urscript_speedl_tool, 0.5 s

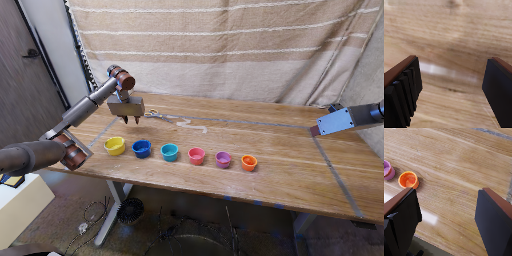R 374 311 422, -14 77 63, 98 0 21, 41. L -299 497 757, -5 95 30, 100 5 0, 46. Base. Head 20 36. Camera 558, 0 58 81, 100 0 0

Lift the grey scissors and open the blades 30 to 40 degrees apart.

speedl(in_tool([0.000, 0.000, 0.000, 0.00, 0.00, 0.00]), a=5) # right
rq_move(111) # right
speedl(in_tool([0.166, 0.053, 0.003, 0.41, 0.53, -0.84]), a=5) # left
rq_move(95) # left
set_base([0.000, 0.000, 0.000])
set_head([0.00, 0.00])
